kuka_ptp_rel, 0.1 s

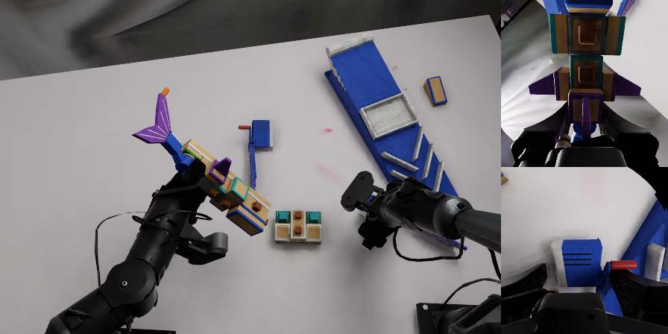R joints 27 88 -31 -20 26 -2, 231 -211 27, 22 -2 -98, 71 -68 18, 80. L joints -45 60 -31 87 31 33, 268 134 263, 89 -30 -34, -1 74 -68, 31. Camera -4 -1 843, 42 6 -91, -8 -99 -10

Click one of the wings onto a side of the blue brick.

R: PTP_REL {A1 -0.05, A2 0.01, A3 0.05, A4 -0.04, A5 -0.08, A6 0.00}
L: GRIP(0.0)
